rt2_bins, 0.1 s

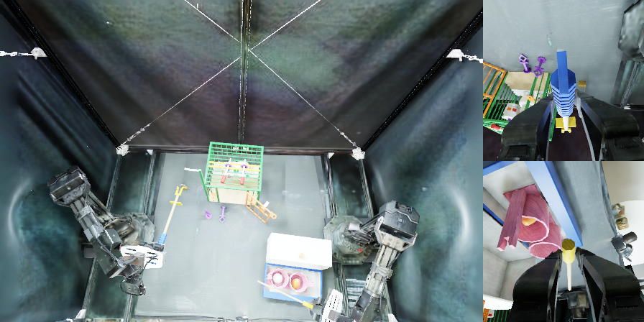R -254 -255 146, 17 37 -91, -91 41 0, 13. L -69 281 230, 37 -25 -90, 16 97 -20, 20. Camera -216 10 1234, 44 -1 -90, 1 -100 2

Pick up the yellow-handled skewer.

0 127 133 134 129 129 120 255 131 128 129 125 128 136 255
